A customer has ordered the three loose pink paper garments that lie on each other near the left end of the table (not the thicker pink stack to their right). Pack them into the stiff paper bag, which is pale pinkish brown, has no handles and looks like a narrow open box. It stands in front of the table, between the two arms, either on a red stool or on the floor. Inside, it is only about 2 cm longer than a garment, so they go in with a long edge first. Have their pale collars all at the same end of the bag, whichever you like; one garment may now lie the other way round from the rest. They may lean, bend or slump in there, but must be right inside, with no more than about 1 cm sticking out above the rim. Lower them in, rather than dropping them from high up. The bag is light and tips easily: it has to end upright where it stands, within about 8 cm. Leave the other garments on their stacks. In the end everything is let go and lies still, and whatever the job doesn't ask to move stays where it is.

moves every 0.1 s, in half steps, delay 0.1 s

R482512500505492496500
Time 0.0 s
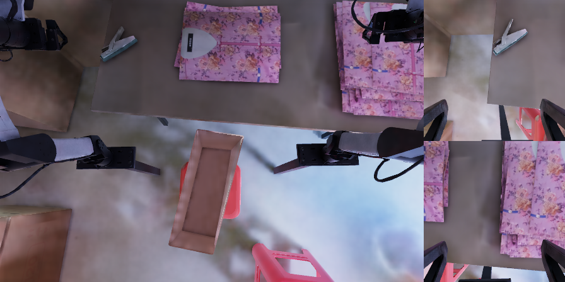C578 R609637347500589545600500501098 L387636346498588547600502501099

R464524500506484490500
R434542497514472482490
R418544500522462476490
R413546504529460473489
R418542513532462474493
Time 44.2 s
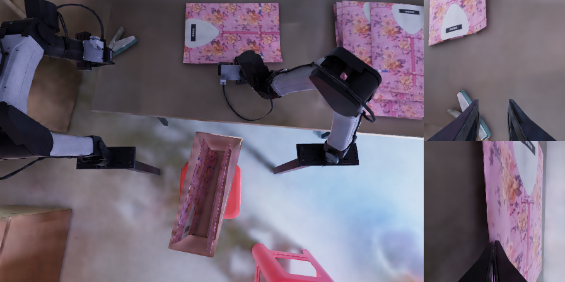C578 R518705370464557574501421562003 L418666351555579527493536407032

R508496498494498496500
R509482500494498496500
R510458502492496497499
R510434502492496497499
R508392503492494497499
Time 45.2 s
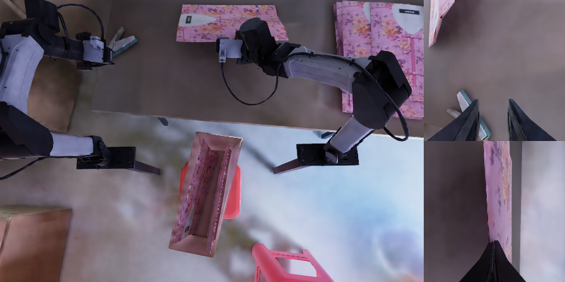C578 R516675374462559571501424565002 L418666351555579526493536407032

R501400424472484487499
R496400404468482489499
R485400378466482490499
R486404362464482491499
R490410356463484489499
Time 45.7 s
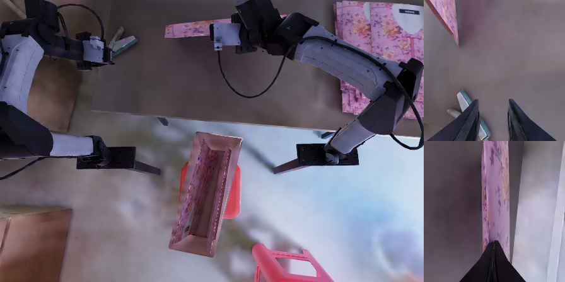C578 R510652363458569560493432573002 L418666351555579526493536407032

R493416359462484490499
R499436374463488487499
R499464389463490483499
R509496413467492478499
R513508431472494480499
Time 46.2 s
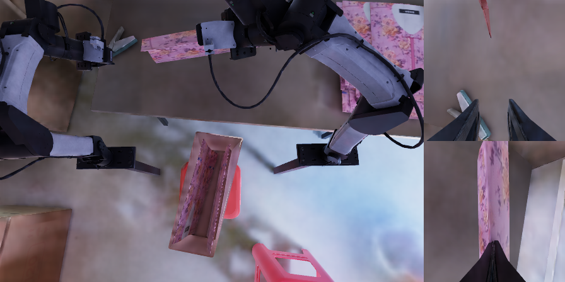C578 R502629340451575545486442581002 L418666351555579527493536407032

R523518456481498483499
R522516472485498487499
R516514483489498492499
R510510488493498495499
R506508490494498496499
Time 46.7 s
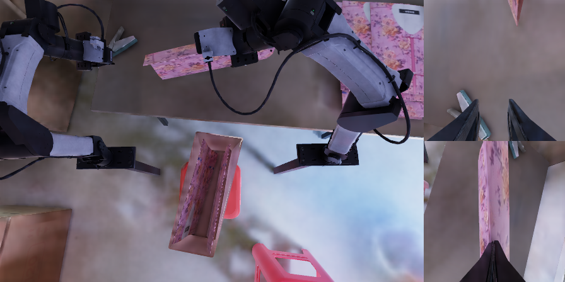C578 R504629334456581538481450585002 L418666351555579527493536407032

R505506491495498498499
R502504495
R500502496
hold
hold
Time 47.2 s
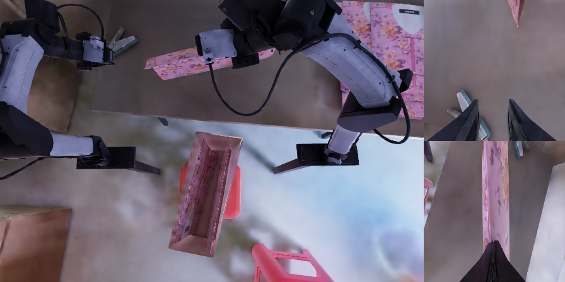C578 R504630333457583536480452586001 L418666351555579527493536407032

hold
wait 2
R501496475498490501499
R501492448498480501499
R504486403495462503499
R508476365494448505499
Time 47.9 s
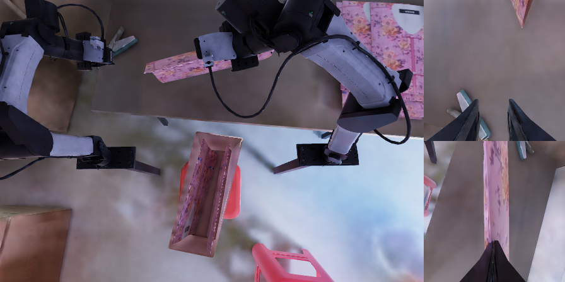C578 R503631329456584532476454586001 L418666351555579527493536407032

R513464345494438510499
R518460340495436512499
R520472344494436510499
R519484346492436506499
R520496354493438504499
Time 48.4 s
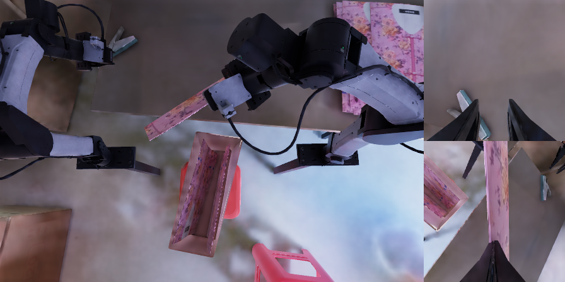C578 R504627300445583509448457574001 L418666351555579526493536407032

R521500361494442505499
R527504364492444506499
R526500367492446511499
R526498370493446512499
R523498369491446513499
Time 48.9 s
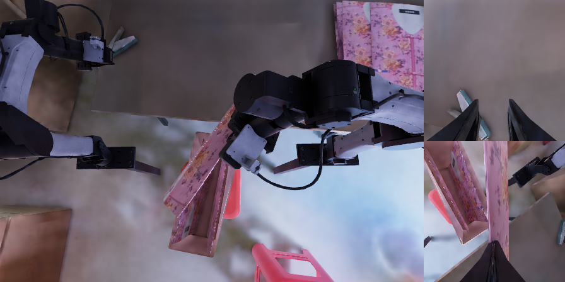C578 R508629272447583484424461553001 L418666351555579526493536407032

R520500381491450513499
R518500396493454512499
R515496421493466512499
R513490440495472512499
R510488466496482511499
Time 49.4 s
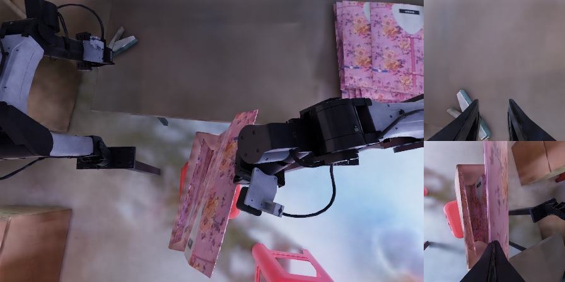C578 R511632251452581466413461531001 L418666351555579526493536407032

R508486480496488511499
R508488489497492508499
R509490491497494508499
R510490493499494507499
R510488493499494507499
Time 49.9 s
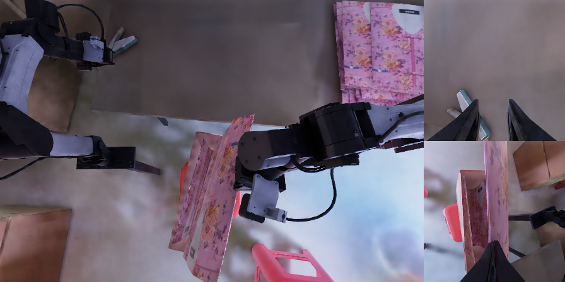C578 R511632249452580464413460528001 L418666351555579526493536407032

R508488494498496505499
R505492496
hold
hold
R498504501
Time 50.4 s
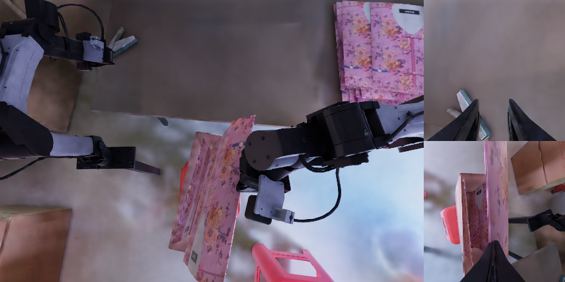C578 R512630248450578462414458527001 L418666351555579526493536407032

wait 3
R501514502
R504524503
R507540505
R509540505499498503499
R506540508
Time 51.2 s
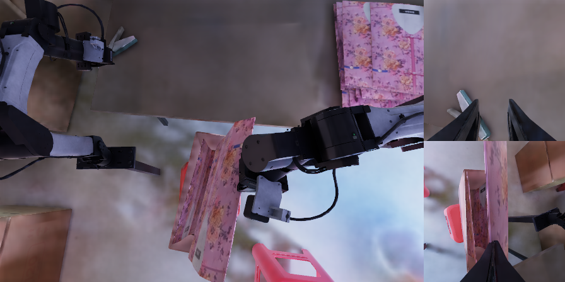C578 R513636248453580462412460526001 L418666351555579526493536407032

R500538509499498507499
R494538514499498503499
R486536522498500501499
R484538526496500497499
R487542524496498495499
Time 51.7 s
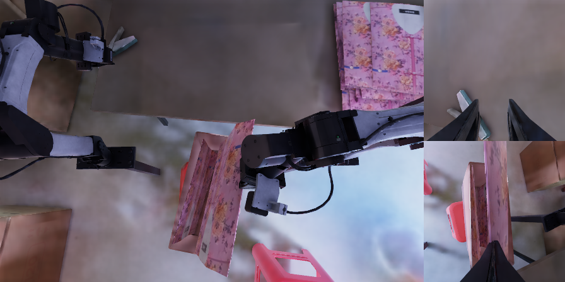C578 R515647250455580461411462525001 L418666351555579526493536407032

R484546512497496490499
R480548501500496487499
R472560487503496479499
R469568482505498473499
R464574477507498470499
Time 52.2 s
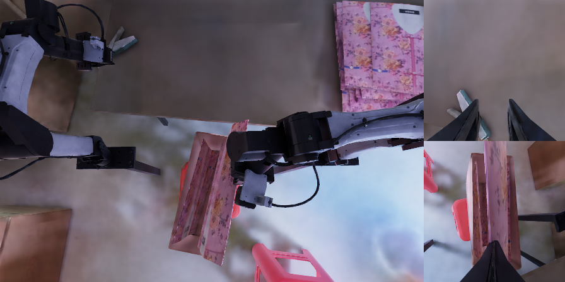C578 R511657252462584461408470524001 L418666351555579526493536407032

R465572473509498469499
R467576478510500466499
R471584485511504463499
R476600496507504463499
R479610503502504463499
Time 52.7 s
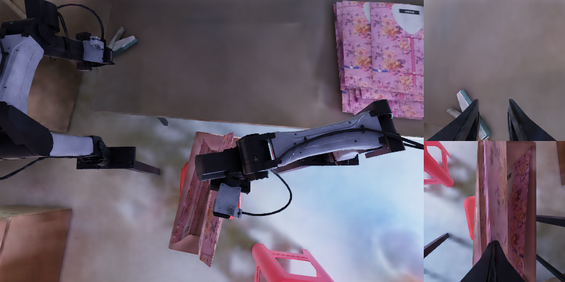C578 R503673246480591463403487520001 L418666351555579526493536407032

R481616507500504464499
R476614505496504469499
R472610507494504470499
R472608507492502470499
R479592503494500478499
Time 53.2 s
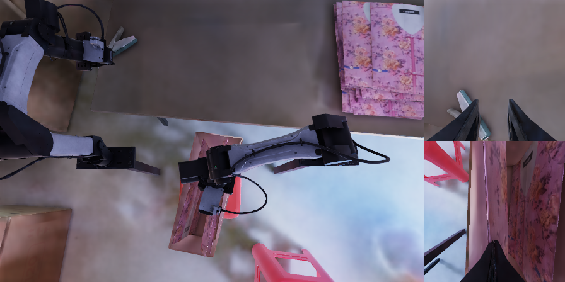C578 R499697246500593463403508521001 L418666351555579526493536407032

R492576502495500485499
R501554502496500491499
R504544503496500493499
R512544505497500490499
R517544507499500489499
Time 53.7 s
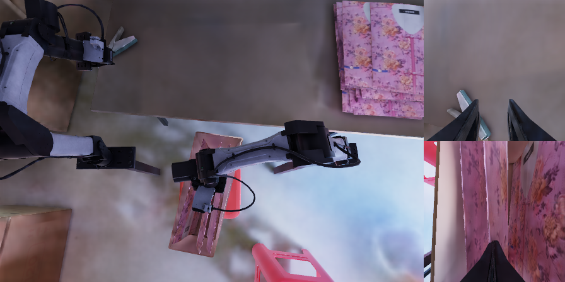C578 R495708245502592461403511521001 L418666351555579526493536407032

R520536508500502487516
R518526509498502487516
R517522507500502487512
R520522508500502487500
R520522508500502487500
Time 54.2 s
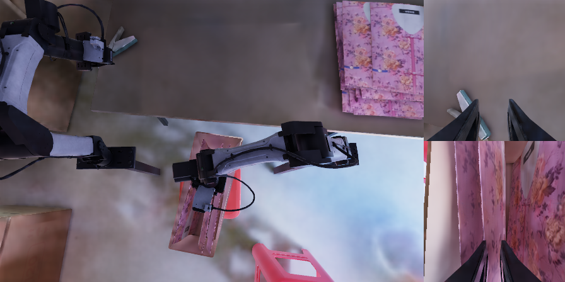C578 R495711245502592460403511521016 L418666351555579526493536407032

R520524508500502487500
R520520508500502487500
R519514506501500488500
R514504502501500493500
R509500500
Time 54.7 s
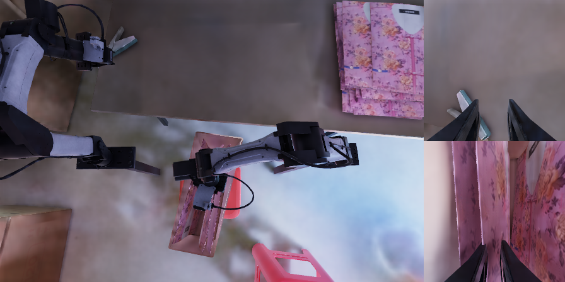C578 R497714246506592460404515521016 L418666351555579526493536407032

R504498500
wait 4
R497496499
R497496499
R497496499
R497496499
R497496499
R497488499
R497478499
R497452499501500502505
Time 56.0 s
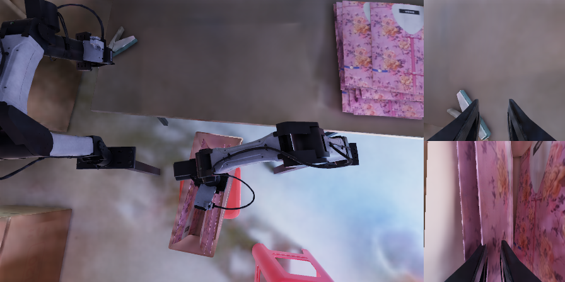C578 R498714246508592460404517521016 L418666351555579526493536407032

R493428499499500503505
R488390499
R487362500499500507500
R491344500502500517515
R495342503502500523515
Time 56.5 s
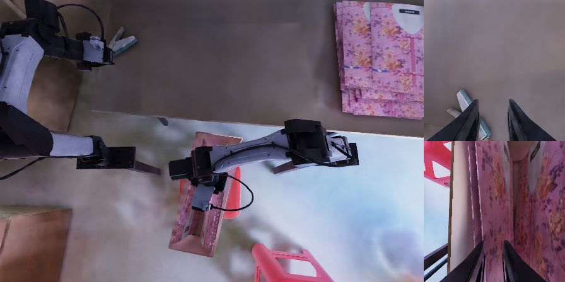C578 R496701246507592460404517521024 L418666351555579526493536407032

R500344504503502530525
R493346508506502535518
R489360510509502536521
R486374509508502534513
R489402505509502527512
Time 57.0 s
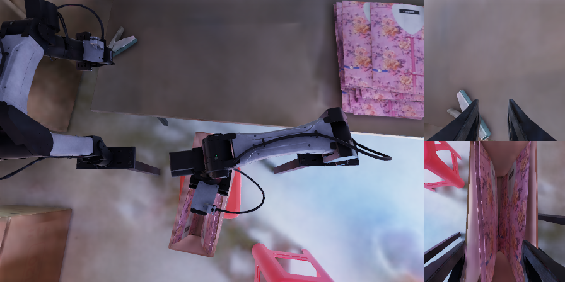C578 R495674247490591460402499521061 L418666351555579526493536407032

R491426504508504521506
R494452505507504514500
R495466504505504511500
R494472505505504511500
R493470504503504512500
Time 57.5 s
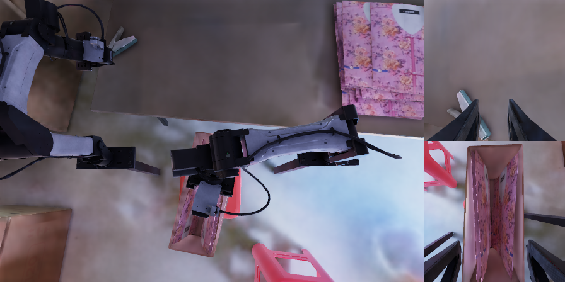C578 R494666247485591462403493521069 L418666351555579526493536407032

R492470502503504512500
R492470502503504512500
R492472502501502511500
R494480501502502508500
R496490502
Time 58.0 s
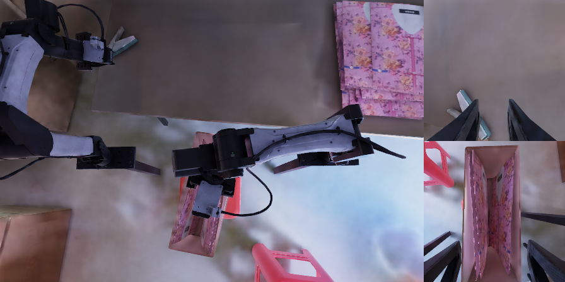C578 R494663247481591463403489522069 L418666351555579526493536407032

R496500502
R497504499
R497504499
R497504499
R497504499
R497504499
R499506498
R499504498
R499504498
R497504499
R497504499
R498504501
R500506500
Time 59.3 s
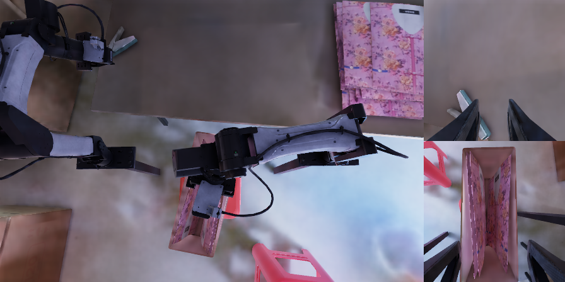C578 R494662248480591464403487522069 L418667351555579526493536407032

R500506500
R500506500
R500506500
R500506500
R500506500
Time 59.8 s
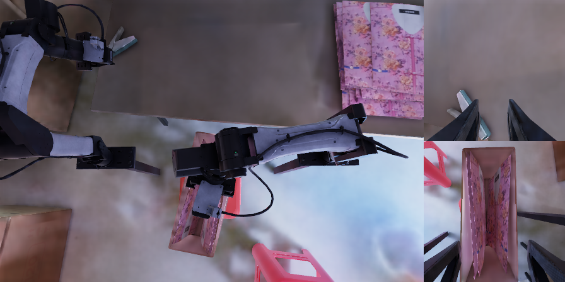C578 R494661248480591464403487522069 L418667351555579526493536407032

R500506500
R500506500
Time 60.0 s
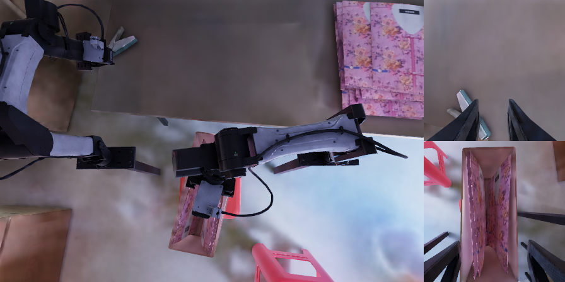C578 R494662248480591464403487522070 L418667351555579526493536407032

done
